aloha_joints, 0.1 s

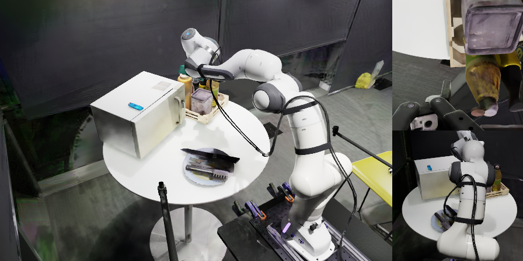R joints 1 37 11 -61 -38 107 82, 796 -6 290, 28 -43 -86, 88 47 5, 73. Camera -372 732 1031, 67 -39 -63, -50 -86 0
[0.023, 0.654, 0.195, -1.064, -0.668, 1.873, 1.428, 0.82]

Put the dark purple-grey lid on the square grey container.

[0.020, 0.643, 0.198, -1.065, -0.659, 1.849, 1.413, 1.00]
